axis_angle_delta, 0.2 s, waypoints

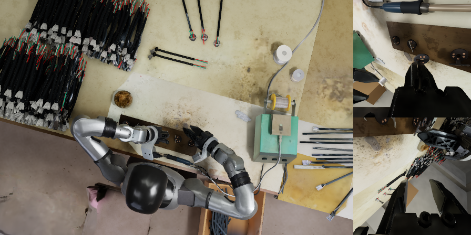R 217 -68 132, 37 83 -42, -38 55 74, 38. L 176 7 71, 20 -48 -86, 2 88 -48, 1. Camera 112 -58 1452, 10 3 -99, 28 -96 0

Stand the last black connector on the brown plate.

right position: 0.2 -1.6 -0.1; rotation: 0.18 0.78 -0.60 9.7; gripper: 3.9
left position: 0.0 -0.3 -0.8; rotation: 0.94 -0.16 0.29 8.2; gripper: 0.0
